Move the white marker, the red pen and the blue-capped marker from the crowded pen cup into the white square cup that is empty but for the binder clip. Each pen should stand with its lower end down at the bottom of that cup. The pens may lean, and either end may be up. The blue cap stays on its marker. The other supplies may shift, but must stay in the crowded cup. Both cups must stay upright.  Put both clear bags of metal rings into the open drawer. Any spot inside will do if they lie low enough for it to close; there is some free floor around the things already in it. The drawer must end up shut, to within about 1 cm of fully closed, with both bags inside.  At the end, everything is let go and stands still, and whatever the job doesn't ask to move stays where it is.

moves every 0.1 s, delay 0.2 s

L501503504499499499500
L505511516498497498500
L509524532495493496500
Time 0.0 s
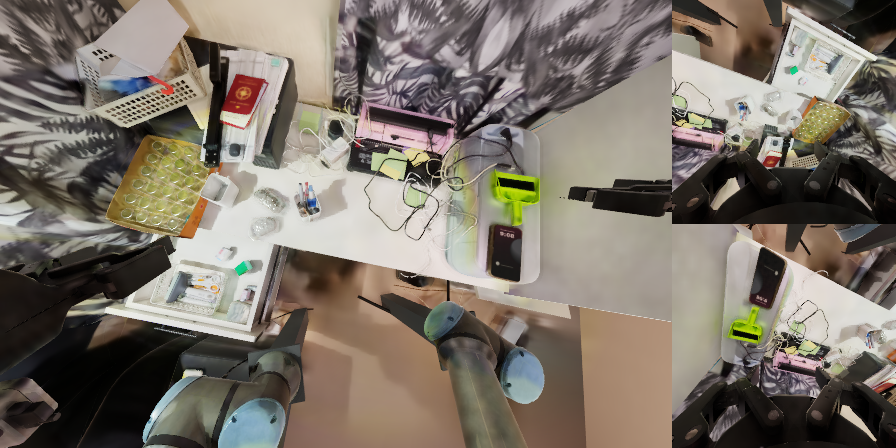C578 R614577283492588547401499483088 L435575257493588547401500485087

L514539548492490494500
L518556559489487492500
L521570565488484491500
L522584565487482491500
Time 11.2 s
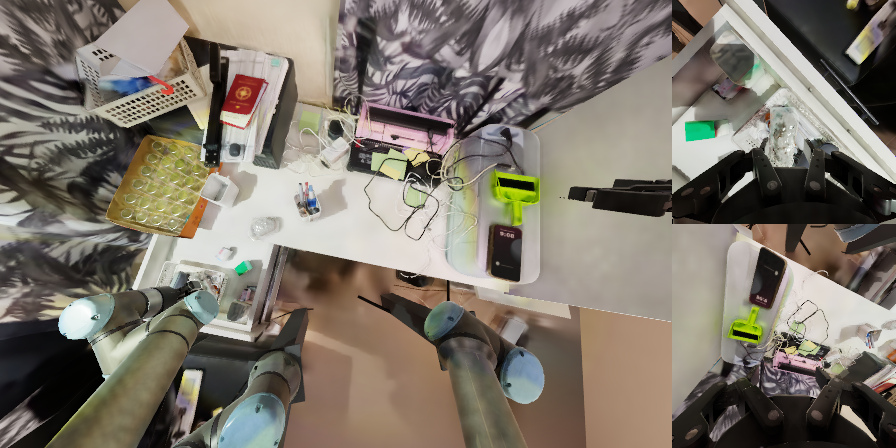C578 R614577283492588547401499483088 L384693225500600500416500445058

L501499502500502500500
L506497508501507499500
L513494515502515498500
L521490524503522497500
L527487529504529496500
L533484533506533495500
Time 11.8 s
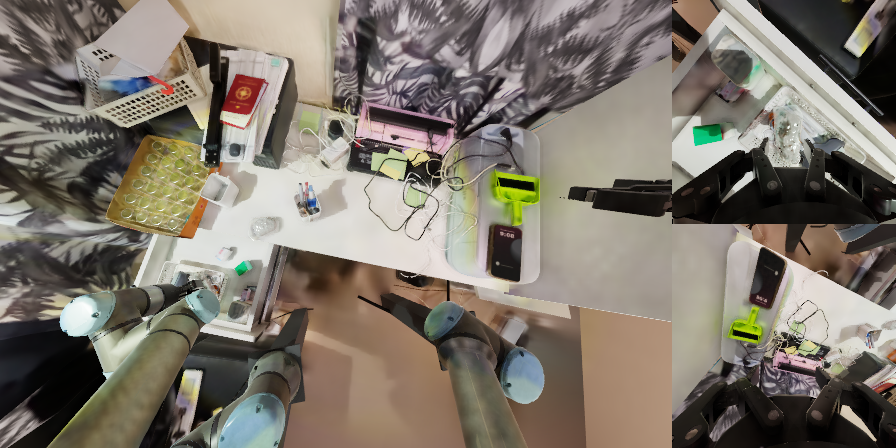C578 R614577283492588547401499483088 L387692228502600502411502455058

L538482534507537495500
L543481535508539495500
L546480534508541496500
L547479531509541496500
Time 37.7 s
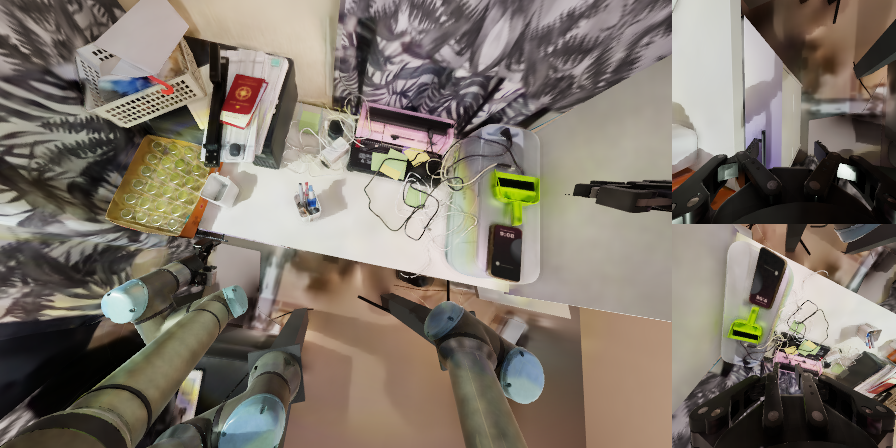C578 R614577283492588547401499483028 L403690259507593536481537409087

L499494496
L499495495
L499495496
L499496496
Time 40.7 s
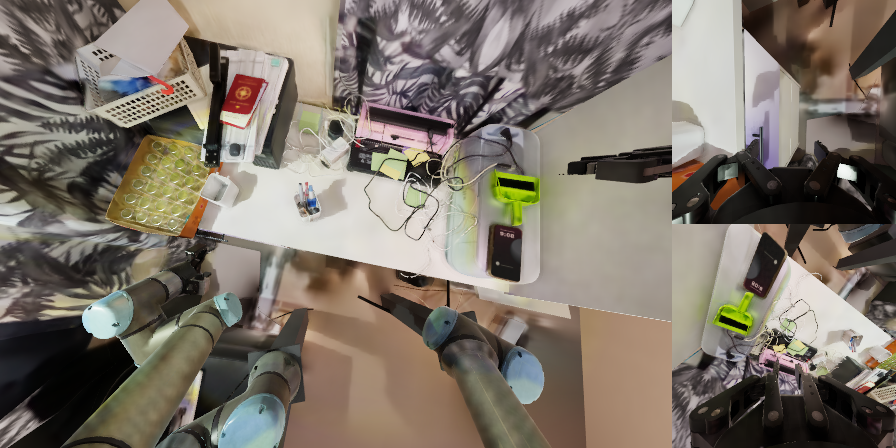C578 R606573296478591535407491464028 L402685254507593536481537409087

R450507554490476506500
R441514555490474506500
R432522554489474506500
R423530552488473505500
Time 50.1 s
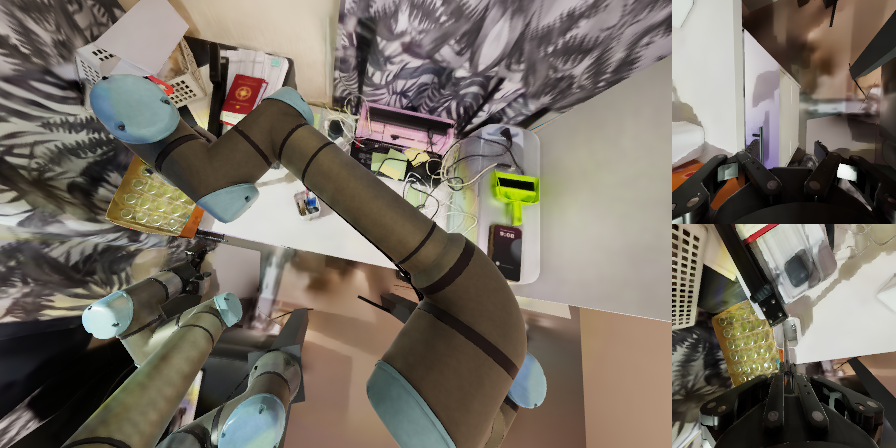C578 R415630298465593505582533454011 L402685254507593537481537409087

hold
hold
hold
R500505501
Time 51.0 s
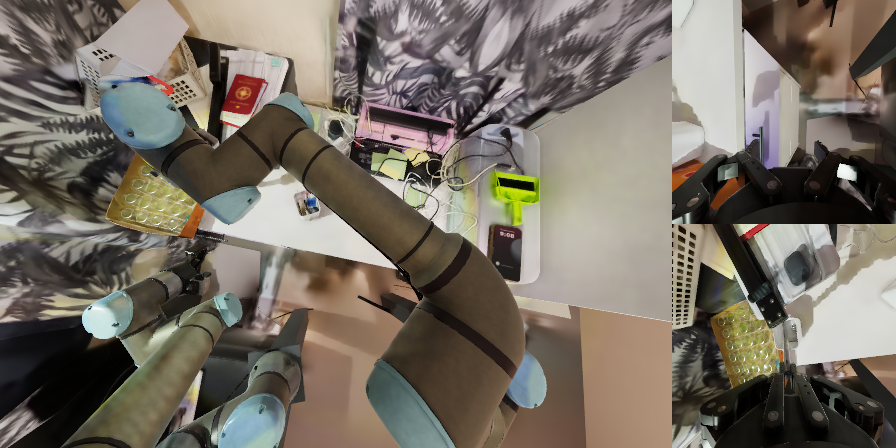C578 R415633299464593505582534454011 L402685254507593537481537409087

R499517502
R499515502
R500515502
R500517502499499501490
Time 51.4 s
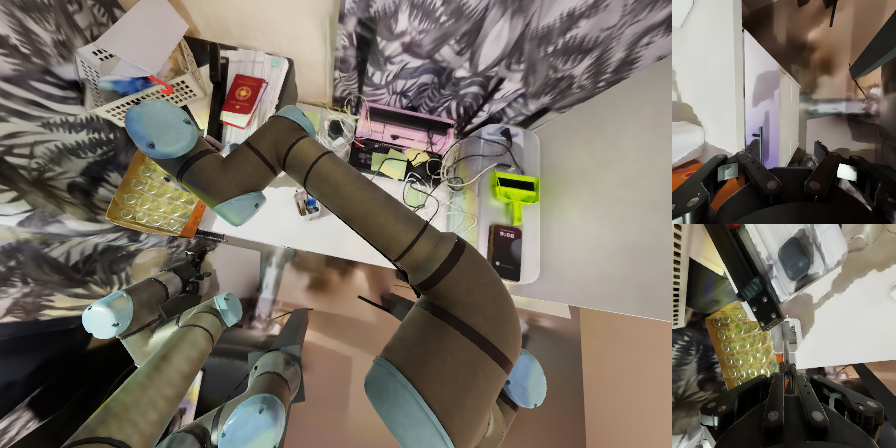C578 R414640299464593506582535454011 L402685254507593537481537409087

R500520502
R499520502
R499519502
R499520502
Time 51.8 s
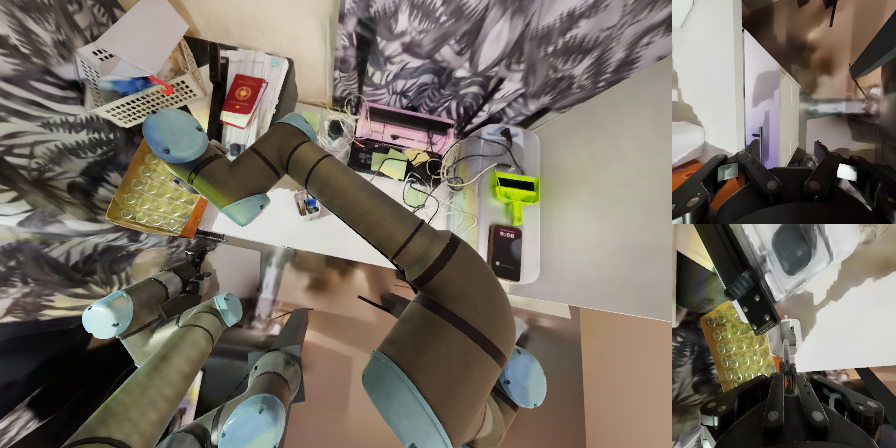C578 R414644300463593505582535455011 L402685254507593537481537409087

R500519502500500501490
R500516502
R500509501
R500503500
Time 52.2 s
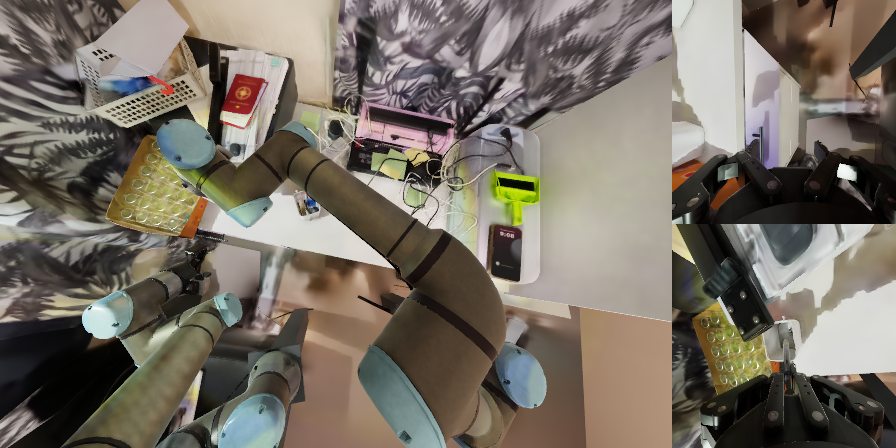C578 R414651301462592505581536455011 L402685254507593537481537409087

R500502500500500500518
R500502500500500500518
R500501500500500500518
R500502500500500500508
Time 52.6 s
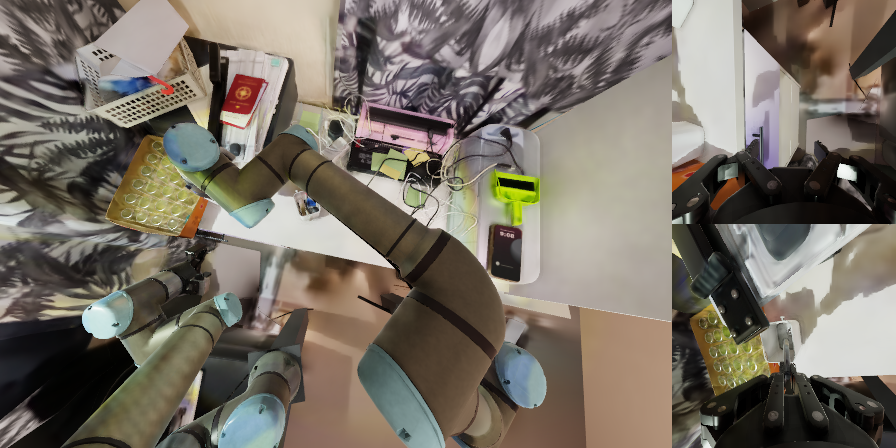C578 R414651301462592505581537455020 L402685254507593537481537409087

hold
hold
hold
hold
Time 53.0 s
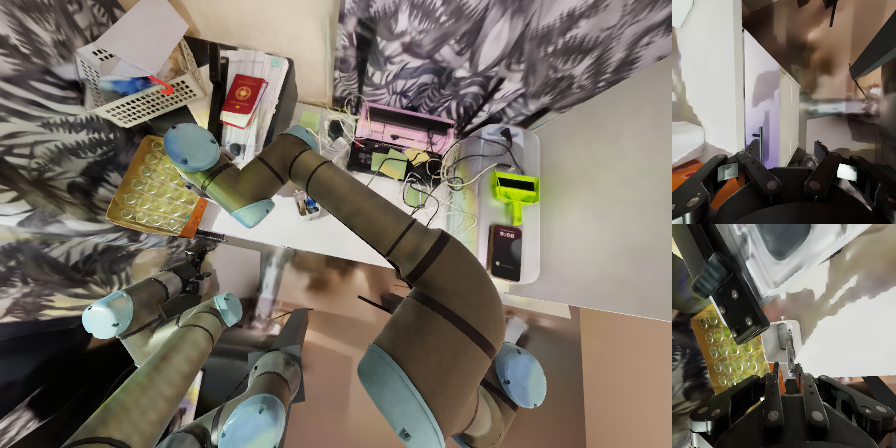C578 R414651301461592505581537455028 L402685254507593537481537409087

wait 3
R502494499
R503488497
R504483496
R503480496
R503481495
R503481495
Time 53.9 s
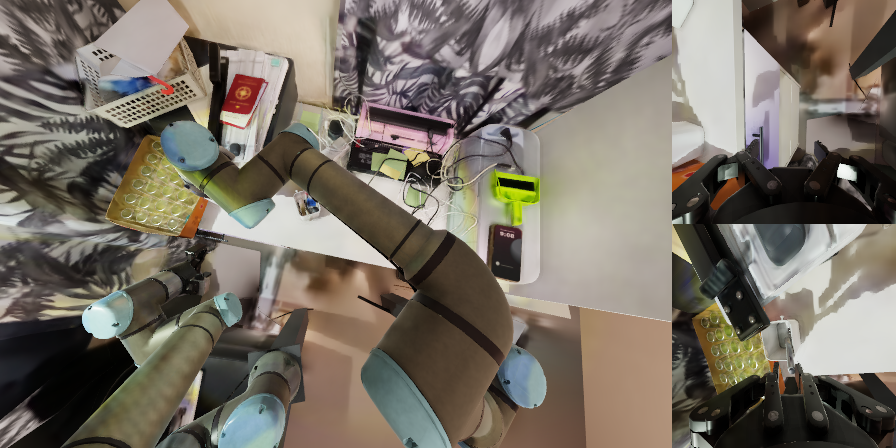C578 R415649300462592505581536455028 L402685254507593537481537409087

R503481495
R503483496
R502489497
R501495499
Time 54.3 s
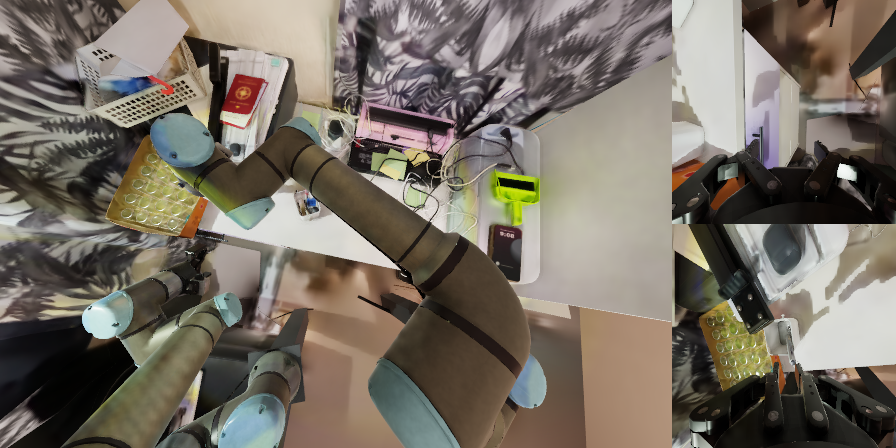C578 R416643298462592505581536455028 L402685254507593537481537409087

R500497499
R500497500
R500497500
R500498500
hold
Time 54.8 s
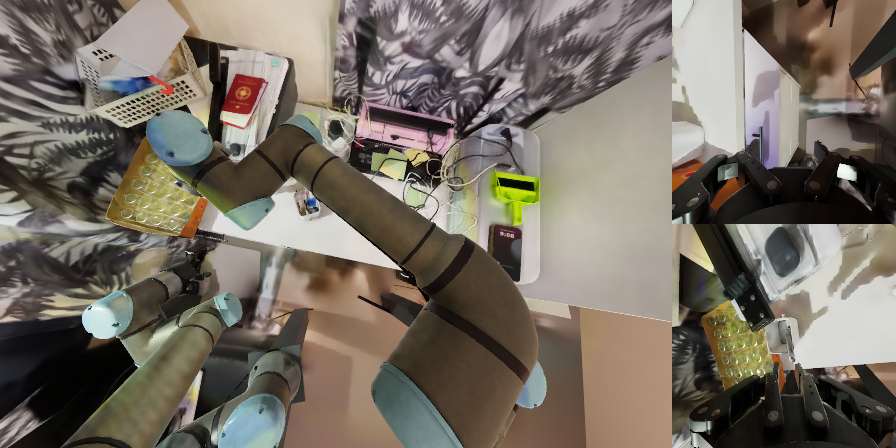C578 R416641298462592505581536455028 L402685254507593537481537409087

hold
hold
R508495502498502498500
R530483506493507495500
R556469511488513492500
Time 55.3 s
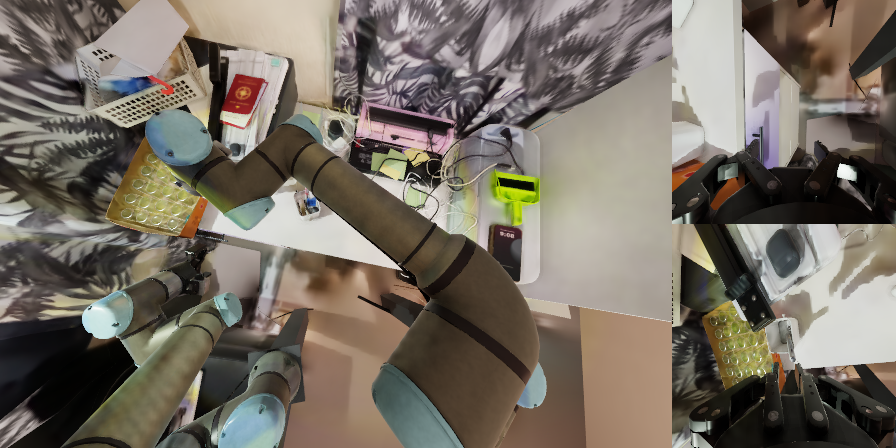C578 R417641298462592505581536454028 L402685254507593537481537409087

R574458511485517491500
R572461505485517491500
R553471501489513493500
R526486500494506496500
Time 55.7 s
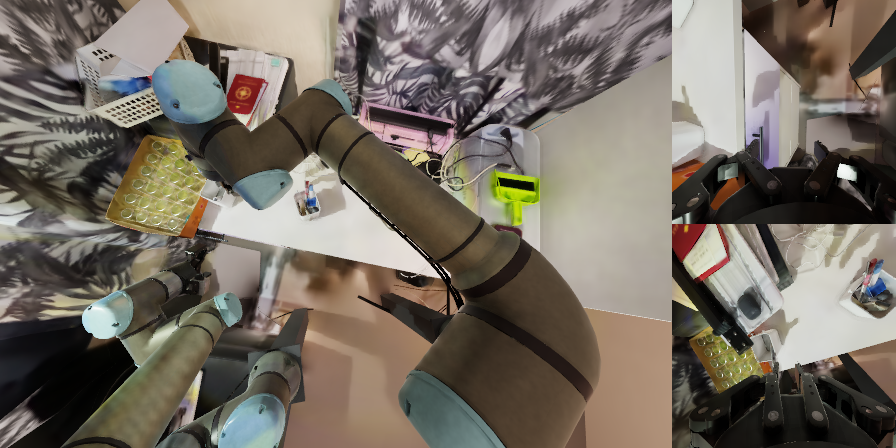C578 R436630301471596497576521438028 L402685254507593537481537409087

R507497500
hold
R500502501
R500502501
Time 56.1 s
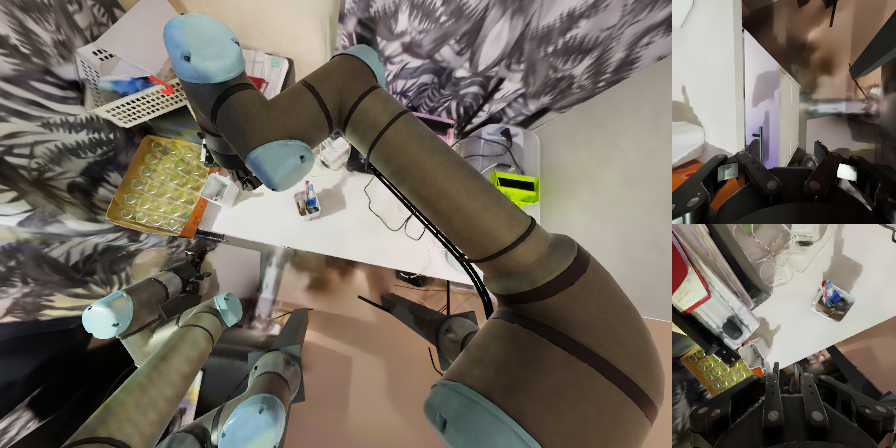C578 R446624301476597492571512431028 L402685254507593537481537409087

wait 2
R502502503499502499500
R508507509496506497500
R517515517491512494500
R528522524486517490500
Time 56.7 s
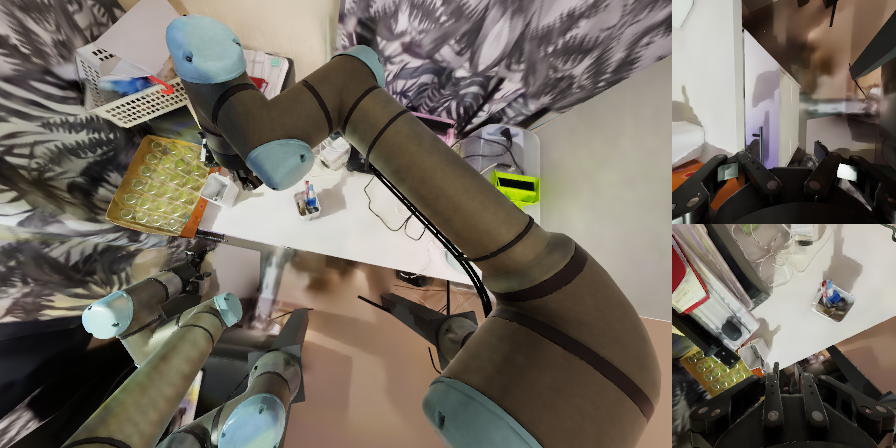C578 R446625301476597491571511430028 L402685254507593537481537409087

R536526527482521487500
R543528528479524485500
R547528526478526484500
R550525523478527483500
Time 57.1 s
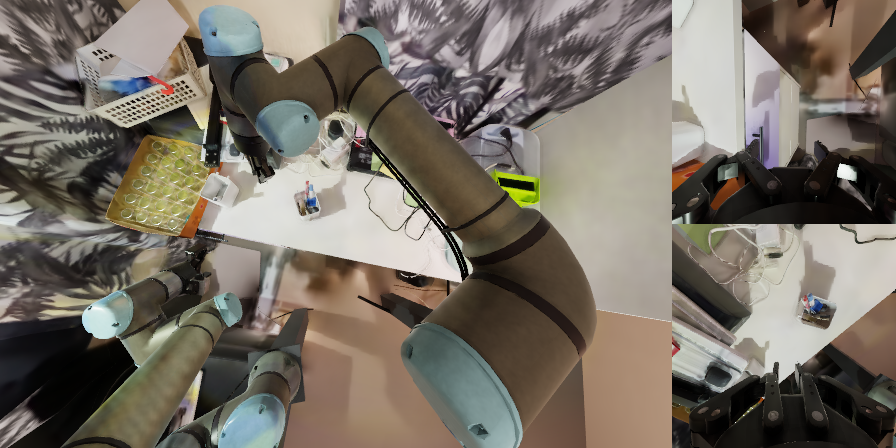C578 R458634311487596475550485415028 L402685254507593537481537409087

R550522518479526482500
R547519514480524483500
R540514510483520485500
R531509507487515489500
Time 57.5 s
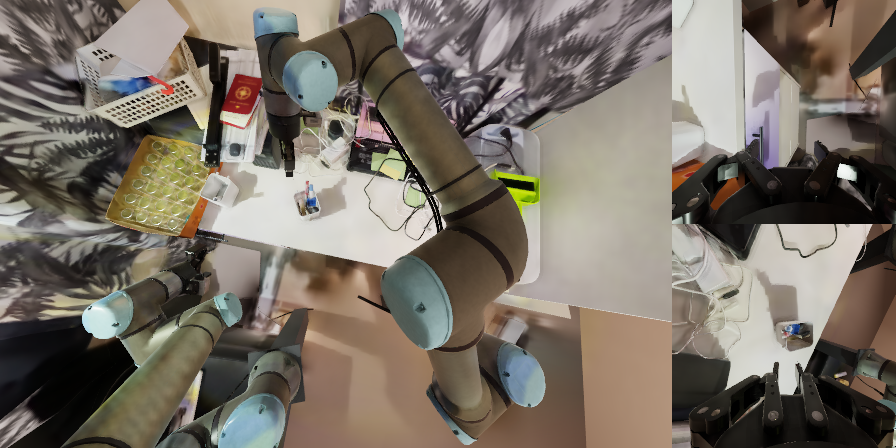C578 R476643318496588453514454412028 L402685254507593537481537409087

R520506504492509493500
R509502501496504497500
R502501500
hold
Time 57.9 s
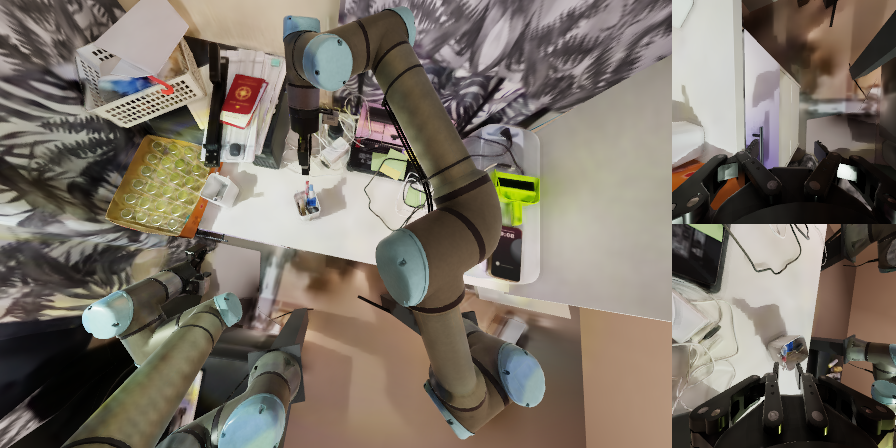C578 R485645320498582443497443418028 L402685254507593537481537409087

hold
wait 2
R500505497500501500500
R501510495500503500500
R501514492499504500500
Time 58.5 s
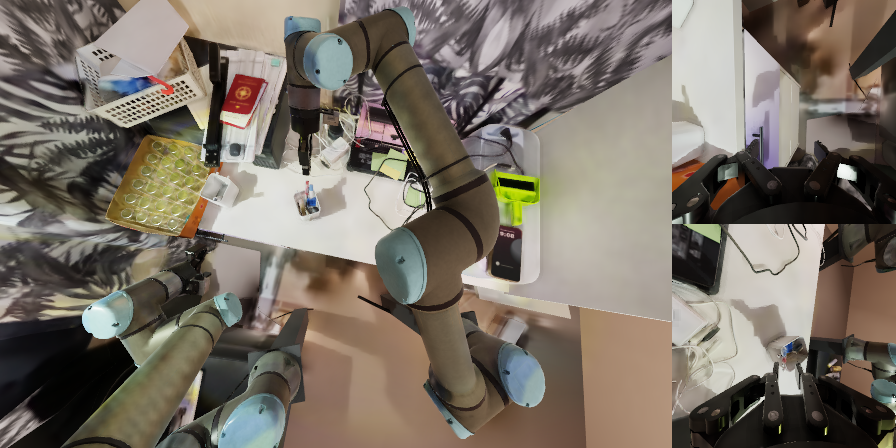C578 R485646320498582443496443418028 L402685254507593537481537409087

R501511493500504500500
R500511492
R500510491
R499511490
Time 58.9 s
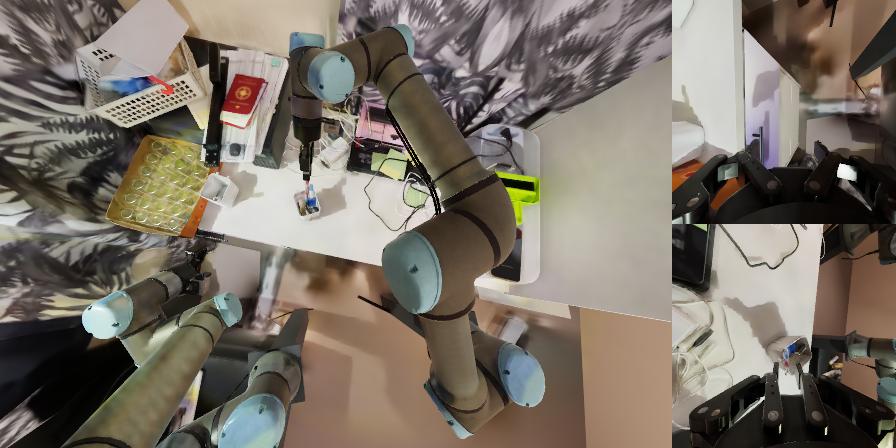C578 R485651318495581442493442419028 L402685254507593537481537409087

R498511489
R499506493
R499501497
R499498499500500501472
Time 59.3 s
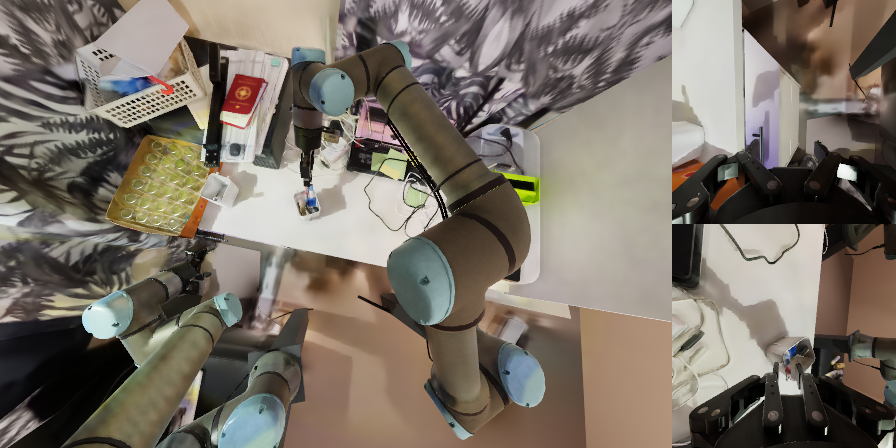C578 R485656315495582442492442419028 L402685254507593537481537409087

R499498499500500501472
R500498499500500500473
R501498500500500500488
R501498500500500500492
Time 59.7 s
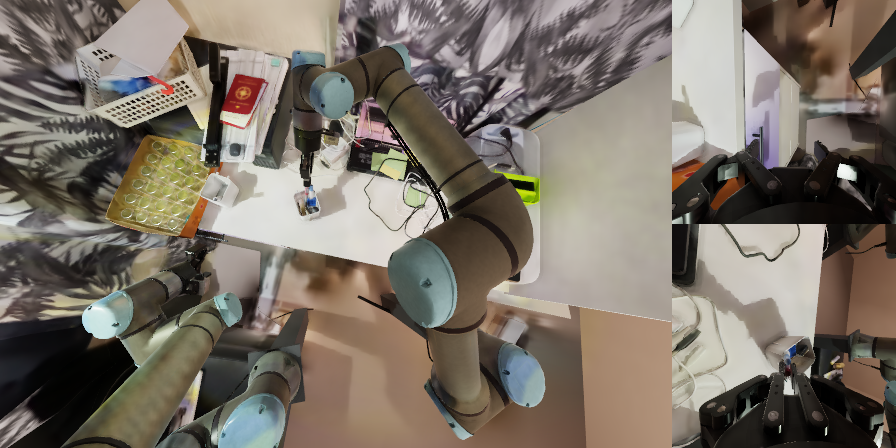C578 R485656314495581442493442419010 L402685254507593537481537409087

R499499500500500500492
R500500500500500500492
hold
R500502499
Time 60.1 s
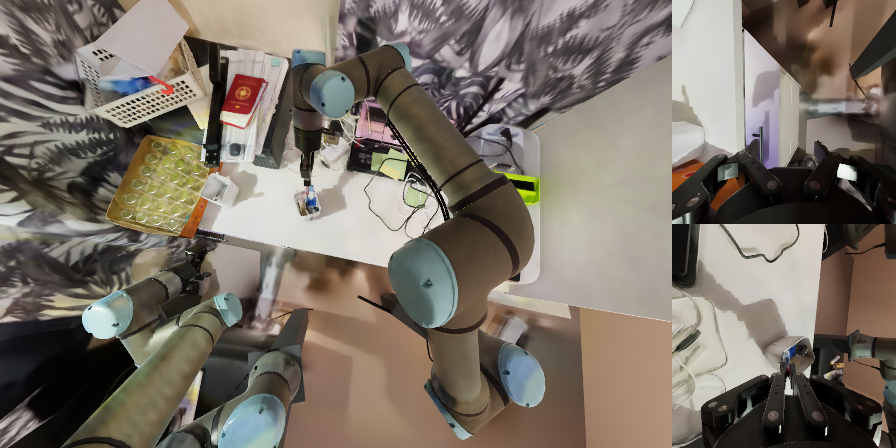C578 R485655314495582442492442419009 L402685254507593537481537409087

hold
hold
R500494501503500500492
R500488503505500500492
R500484503507500499492
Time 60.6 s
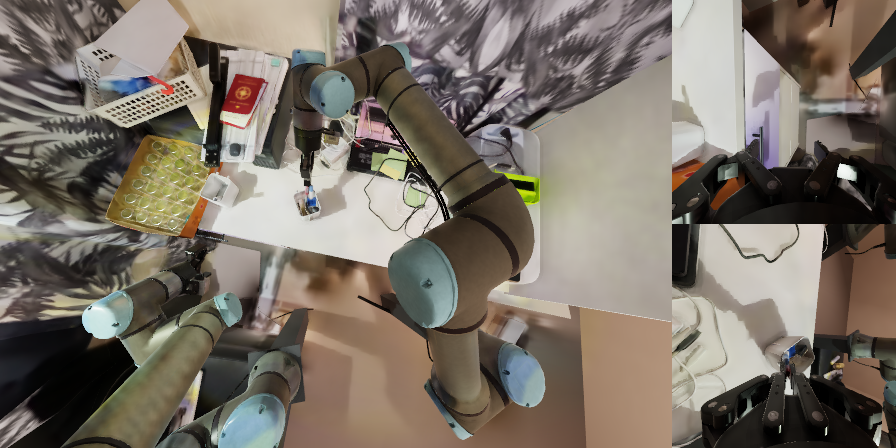C578 R485655314495582443493442419009 L402685254507593537481537409087

R500488502505500499492
R500489503504500499492
R501487505503500500492
R501484506504500500492
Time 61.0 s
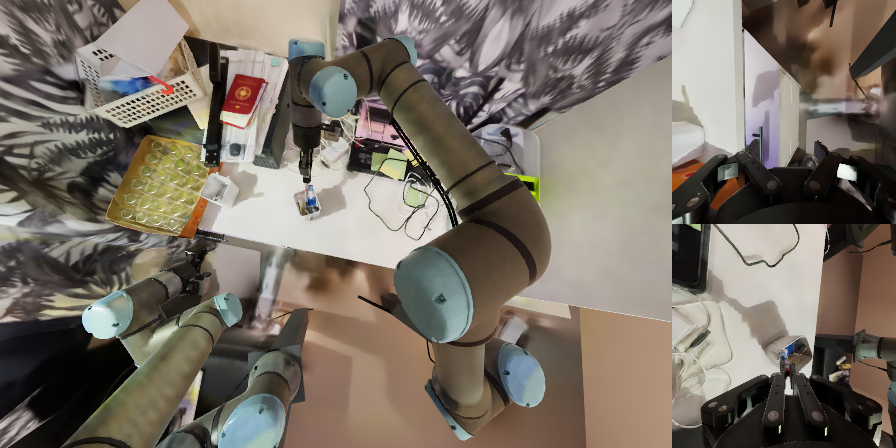C578 R485651315495585448492448415009 L402685254507593537481537409087

R501483506504500500492
R501483507504500500492
R500484507503500499492
R500488505
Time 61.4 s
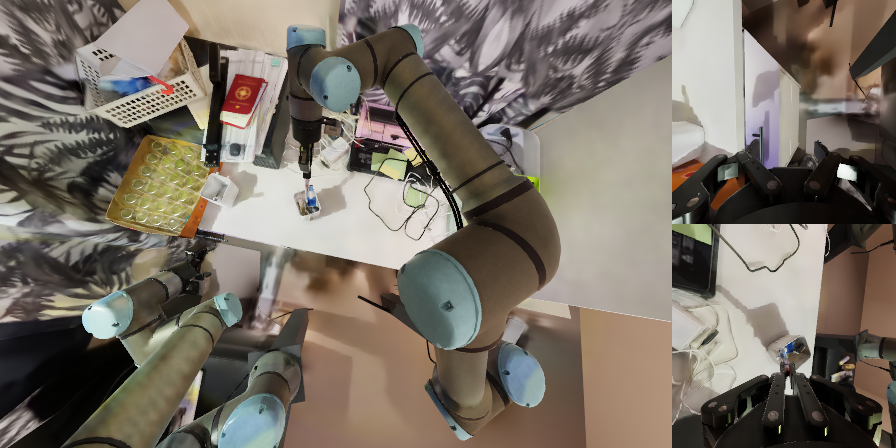C578 R485645317495588452492452413009 L402685254507593537481537409087

R500488503503500499492
R500489500503499500492
R500484500504499500492
R500483499504500500492
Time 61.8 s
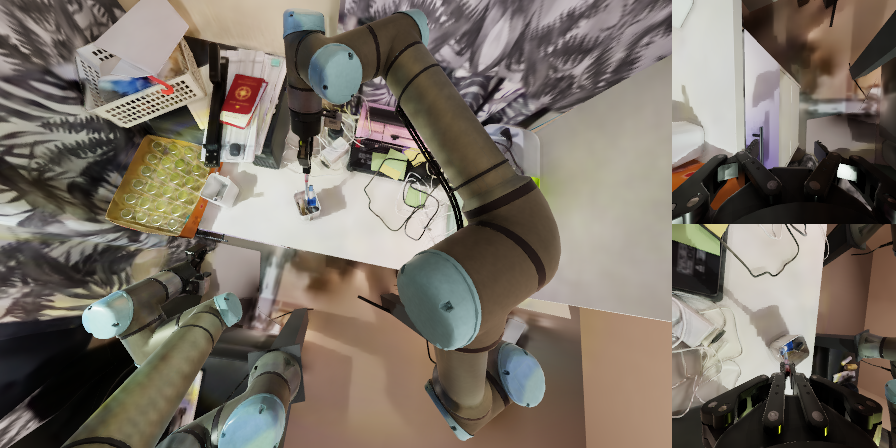C578 R485641319496589455492455411009 L402685254507593537481537409087

R500486500503500500492
R500486500503500500492
R500486500503500499492
R500484500504500499492
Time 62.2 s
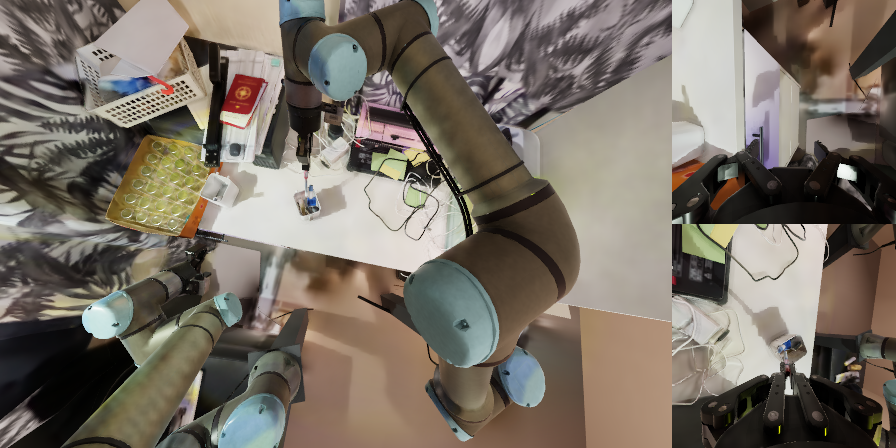C578 R485636319496591459492458409009 L402685254507593537481537409087

R500482500504500500492
R500485501503500500492
R500491500
R500498500
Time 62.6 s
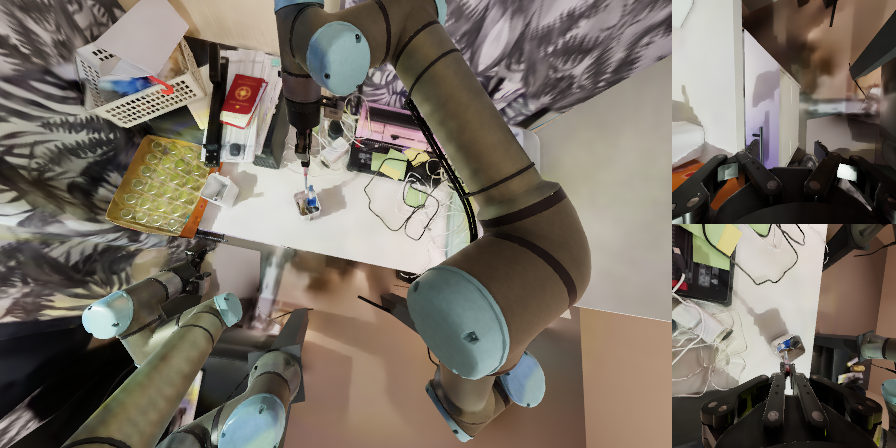C578 R485630319496593463492463408009 L402685254507593537481537409087

hold
hold
R492500496503496501492
R472498488510486504492
R446494476519474507492
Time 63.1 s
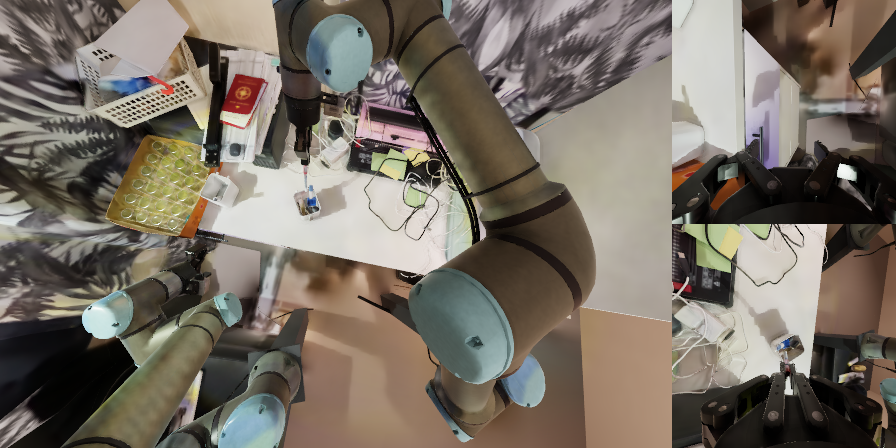C578 R485629319497593464492464407009 L402685254507593537481537409087

R427487464526465509492
R422482456528463510492
R432479456525468509492
R454483467517478506492
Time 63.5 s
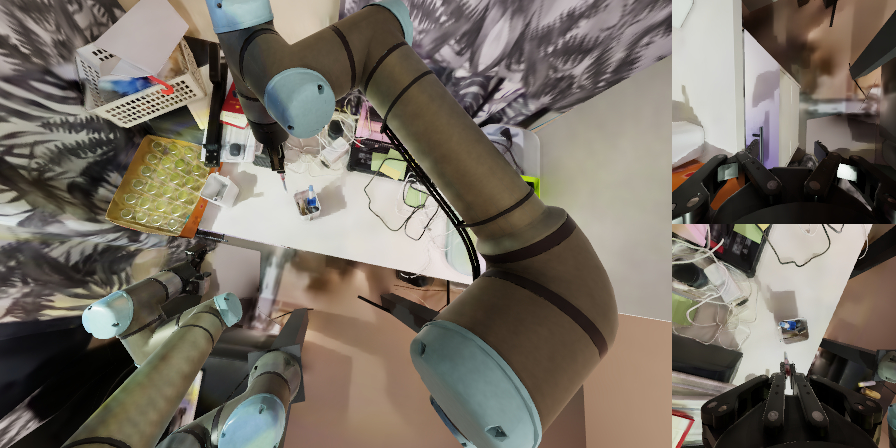C578 R466627310496599486525487404009 L402685254507593537481537409087

R479491484508490503492
R495498495502497501492
hold
hold
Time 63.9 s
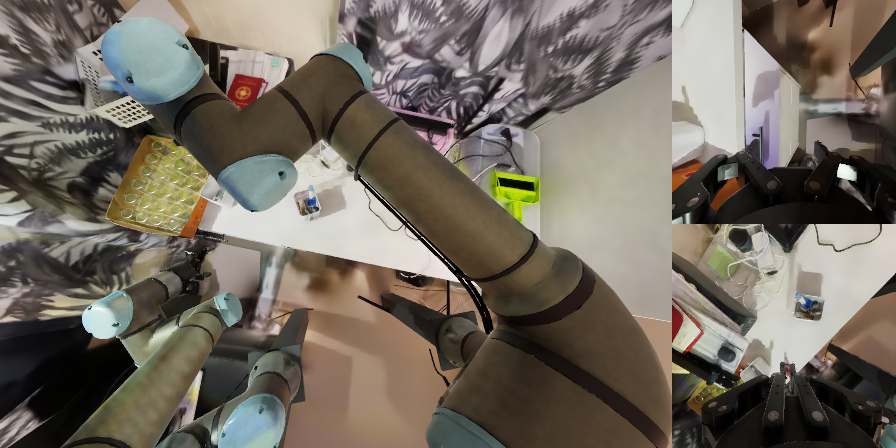C578 R451622299490599503548508413009 L402685254507593537481537409087

hold
hold
R496501501501498500492
R487505504505494502492
R473511508511487503492
